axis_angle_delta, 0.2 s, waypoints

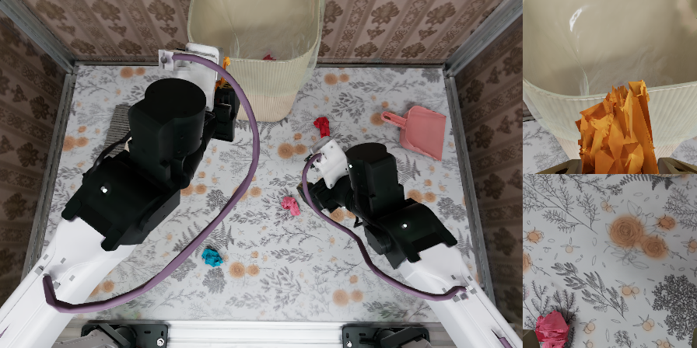R 366 -133 170, 52 36 -78, 63 -77 7, 71. L 465 59 349, 89 -21 -41, -22 -98 3, 29. Camera 214 -14 750, 25 0 -97, 1 -100 0

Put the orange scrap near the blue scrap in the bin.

right position: -4.8 1.9 -4.9; rotation: -0.22 0.65 0.73 10.4; gripper: 7.0
left position: 6.3 -1.7 6.1; rotation: -0.11 -0.72 -0.69 17.0; gripper: 0.0
